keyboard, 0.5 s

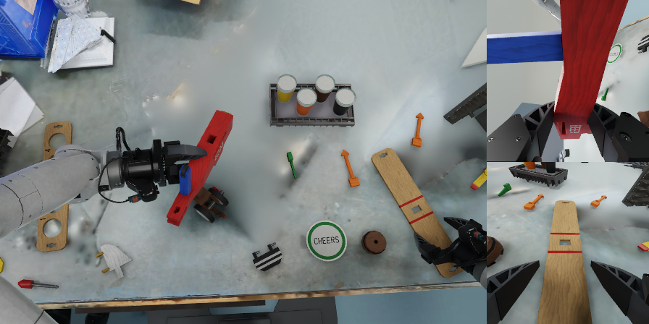R 480 1000 179, -30 71 64, 91 0 41, 89. L -83 780 288, 98 13 16, -9 96 -25, 46. Camera 1026, 0 94 34, 100 0 0

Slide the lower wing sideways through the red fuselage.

R> a4 f11 w10 L> x46
